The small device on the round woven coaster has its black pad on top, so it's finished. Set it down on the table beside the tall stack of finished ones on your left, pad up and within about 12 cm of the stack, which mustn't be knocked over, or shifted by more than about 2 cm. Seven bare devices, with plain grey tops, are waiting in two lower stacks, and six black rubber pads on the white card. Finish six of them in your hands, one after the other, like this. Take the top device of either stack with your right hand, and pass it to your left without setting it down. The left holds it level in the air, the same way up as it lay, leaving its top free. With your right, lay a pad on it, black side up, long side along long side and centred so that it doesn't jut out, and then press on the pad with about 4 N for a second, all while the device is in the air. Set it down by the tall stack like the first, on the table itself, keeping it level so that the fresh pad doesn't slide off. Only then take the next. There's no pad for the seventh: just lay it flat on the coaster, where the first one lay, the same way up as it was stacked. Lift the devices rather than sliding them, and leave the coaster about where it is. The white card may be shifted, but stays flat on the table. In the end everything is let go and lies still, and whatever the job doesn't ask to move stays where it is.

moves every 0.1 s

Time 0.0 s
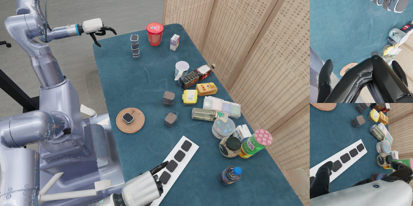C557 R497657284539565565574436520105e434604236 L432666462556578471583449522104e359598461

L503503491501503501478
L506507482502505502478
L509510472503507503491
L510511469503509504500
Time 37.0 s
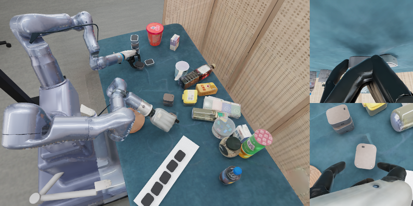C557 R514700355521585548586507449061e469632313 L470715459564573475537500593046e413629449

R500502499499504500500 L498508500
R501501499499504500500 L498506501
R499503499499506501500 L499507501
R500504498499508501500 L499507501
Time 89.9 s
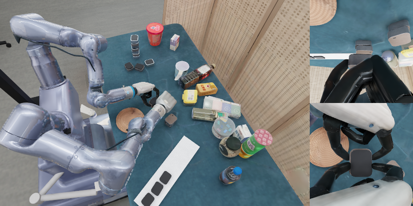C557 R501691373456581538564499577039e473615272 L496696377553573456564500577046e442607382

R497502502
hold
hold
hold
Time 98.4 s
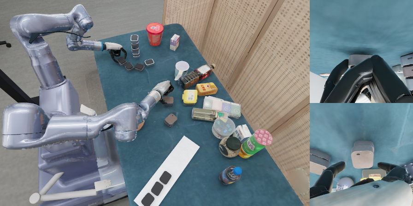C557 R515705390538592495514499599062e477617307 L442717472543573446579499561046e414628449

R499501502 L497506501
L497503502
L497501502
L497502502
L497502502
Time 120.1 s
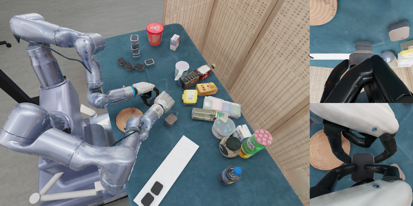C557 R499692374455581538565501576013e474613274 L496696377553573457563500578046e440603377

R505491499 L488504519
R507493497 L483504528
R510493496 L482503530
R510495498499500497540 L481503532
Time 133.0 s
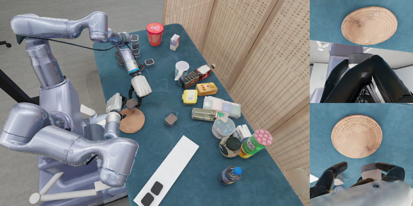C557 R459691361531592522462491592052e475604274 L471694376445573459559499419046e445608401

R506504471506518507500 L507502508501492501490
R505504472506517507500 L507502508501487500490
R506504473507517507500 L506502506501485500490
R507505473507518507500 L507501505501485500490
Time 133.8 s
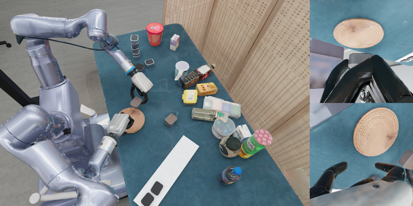C557 R465693340525593527513469594052e459618253 L477694379465573441585499448046e445604398

R509507474506517506500 L507501503501485500490e500491498
R509507474506517507500 L506502503501485501490e500491497
R510507474507517507500 L506501502500485501490
R510508474506517507500 L506501501501485500490
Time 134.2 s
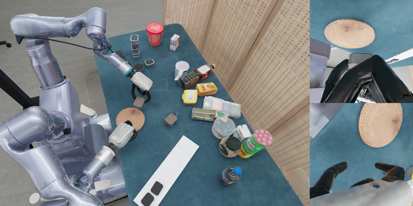C557 R469695331523592532538462584052e450624248 L480694379479573435595499468046e445601396

R511509475506517507500 L506502501501485501490
R512509476506518507500 L506503500501485501490
R512509475506518506500 L506503501501485501490
R511509476506517507500 L505502500500485501490
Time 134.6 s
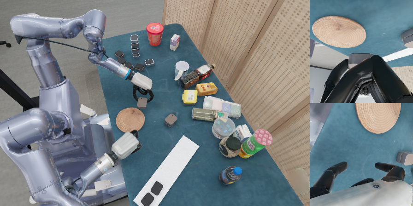C557 R474698322522591536561459568052e442628245 L483695379493573432599499489046e444599391

R512509475506517507500 L505502501501485501490
R512508476506517507500 L504502500501486501490
R512509475506517507500 L504502500501486501490e498496492
R512509475506517507500 L505503501500485501490e498496493
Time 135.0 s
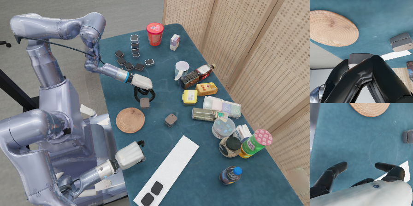C557 R479700313522589540579460547052e437631244 L485695378507573432600499510046e443598387

R511509475505518507500 L505502500500484501490
R511509476506518507500 L506502500501485501490
R511509477507517507500 L505502499500486501490
R511509476506517507500 L505502500500485501490
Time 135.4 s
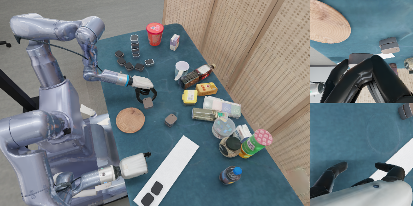C557 R484703304524587543591464522052e432633244 L488695378522573435595499531046e442597382

R511509475506517508500 L505502499500485501490
R510509476507517508500 L505502499500485501490
R510509476506517508500 L504503500500485501490e498501495
R510509477506517508500 L504503499499486501490e499503496
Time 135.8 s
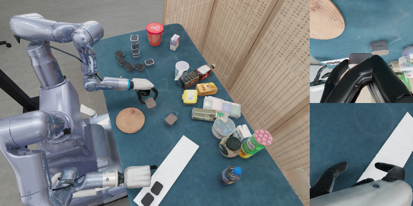C557 R490705295526585546596473496052e430634243 L491695378535573442586500551046e440596378

R510509477507517507500 L505502499499485500490
R509509477507517507500 L505501499500485501490
R509509477507517508500 L505502498500485501490
R510509477507517508500 L506501499500485500490
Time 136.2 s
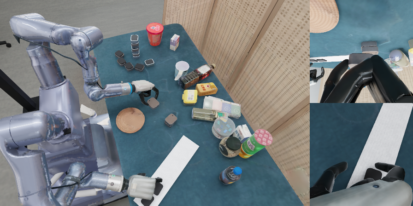C557 R494708286530583548594484470052e429634244 L494695378546573451573500568046e439598375

R510509477506516508500 L505502498500487500490
R509508480506514507500 L505501498499489500490
R506506486504510505500 L503501499499492500490e500508500
R503507490503509504500 L501501499500496500490
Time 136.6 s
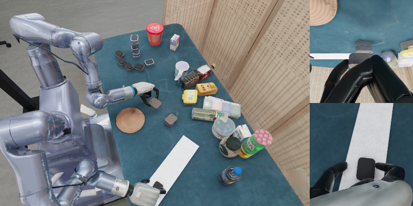C557 R498711279532581548588494452052e430634244 L496696377553573457563500578046e439601373

R503508492503508504500
R502509493503507503500
R502508493502505503500
R500506496501504503500
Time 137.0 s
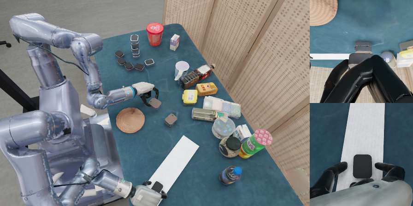C557 R499713277533581549583499444052e430635245 L495696377554573458562500578046e439602373

R500506497
R499508498
R498509499
R498507500
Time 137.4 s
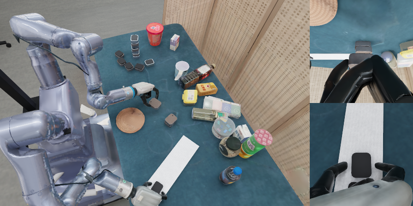C557 R500715276534581548582500443052e431636246 L495696377553573458562500578046e439602373

R498504500
R499502499
R499502499
R499502499
R498501499
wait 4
R499503499
R500505499
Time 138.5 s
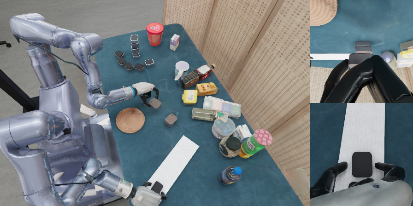C557 R499716276533581548582500443052e431637246 L495696377553573458562500578046e439602373

R500505500
R500504501
R500503501501500499470
R500502501501500500470
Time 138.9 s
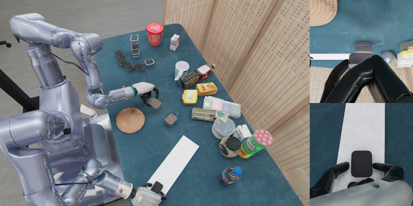C557 R499718276534581549582500443041e430637246 L495696377553573458562500578046e439602373

R499502501500500500486
R500502501500500500493
R500492502500500500493
R500482504500500501493
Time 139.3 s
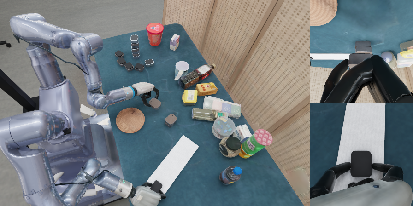C557 R499716277533581549583500444039e431637246 L495696377553573458562500578046e439602373

R504477513500497500490
R506479521500495499490
R507483529500489499490
R507486530500485499490
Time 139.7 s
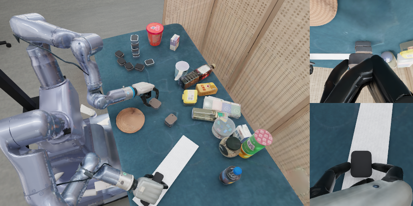C557 R501708286528581552588500453039e435633245 L495696377553573458562500578046e439602373

R507487531500482500490
R506487533500482500490
R506486532500482500490
R506487532500482500490
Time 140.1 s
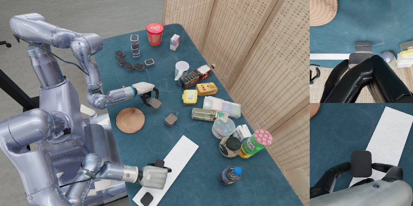C557 R503703299513581557597500477039e441626244 L495696377553573458562500578046e439602373

R507487531500482499490
R506487533500482500490
R506487533500482500490
R507487532500482500490
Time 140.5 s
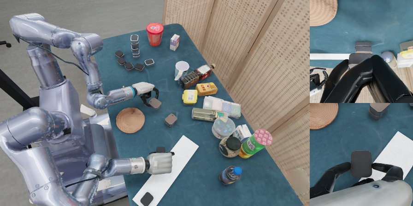C557 R505698312498581559600501502039e449617245 L495696377553573458562500578046e439602373

R507487531500482499490
R507486531500482499490
R507487532500482500490
R507487532500482500490
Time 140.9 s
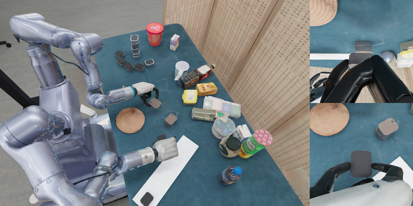C557 R508693325484581557596501527039e455610248 L495696377553573458562500578046e439602373

R507487532500482499490
R507487532500482499490
R507487532500482499490
R506488532499482499490
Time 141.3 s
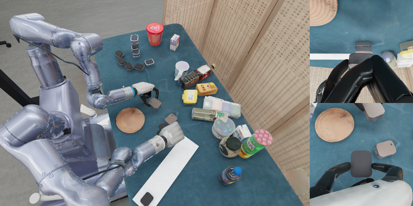C557 R511688338471581551587500550039e460607252 L495696377553573458562500578046e439602373

R505490532499482499490e510505511
R505491534500482500490
R505497534499482499490
R504501533499482500490
